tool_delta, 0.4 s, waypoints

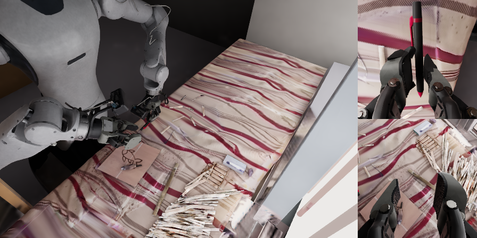R -125 544 437, 82 51 25, 27 3 -96, 45. L -133 803 737, -14 97 -21, -82 1 57, 9. Camera 859, 0 74 68, 100 0 0

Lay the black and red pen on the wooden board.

R500500500500500500501 L639495536499501500491
